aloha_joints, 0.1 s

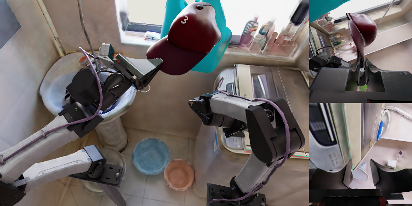R joints 33 98 57 -73 61 35, 229 -286 606, 31 -84 -45, 1 -47 88, 51. L joints -39 38 41 15 -3 -79, 204 67 918, 76 -56 32, -36 5 93, 12. Camera -200 -7 1288, 58 12 -80, 19 -98 0
[-0.684, 0.659, 0.720, 0.268, -0.044, -1.383, 0.14, 0.580, 1.704, 0.989, -1.268, 1.061, 0.616, 0.59]

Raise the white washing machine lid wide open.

[-0.684, 0.659, 0.720, 0.268, -0.044, -1.383, 0.00, 0.587, 1.703, 1.012, -1.386, 1.162, 0.570, 0.58]
